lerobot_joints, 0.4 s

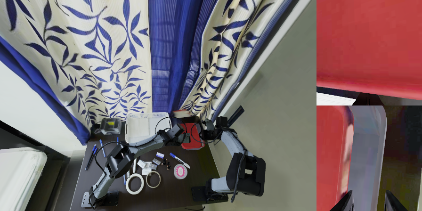R joints -15 87 53 -36 -22 -17, 329 -334 91, 41 28 -87, 15 -96 -24, 34. L joints -57 129 102 -27 -6 41, 323 -166 82, 40 -44 -80, -89 1 -45, 0. Camera -47 -14 901, 63 -2 -78, -4 -100 0
{"right_j1.pos": -15.5, "right_j2.pos": 87.0, "right_j3.pos": 53.2, "right_j4.pos": -35.8, "right_j5.pos": -22.3, "right_j6.pos": -16.7, "right_grip.pos": 34, "left_j1.pos": -57.4, "left_j2.pos": 129.2, "left_j3.pos": 102.5, "left_j4.pos": -27.0, "left_j5.pos": -5.7, "left_j6.pos": 41.5, "left_grip.pos": 0}

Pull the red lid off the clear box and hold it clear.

{"right_j1.pos": -16.1, "right_j2.pos": 87.4, "right_j3.pos": 54.0, "right_j4.pos": -35.0, "right_j5.pos": -21.3, "right_j6.pos": -17.3, "right_grip.pos": 35, "left_j1.pos": -56.5, "left_j2.pos": 126.4, "left_j3.pos": 100.6, "left_j4.pos": -28.0, "left_j5.pos": -6.3, "left_j6.pos": 41.6, "left_grip.pos": 0}
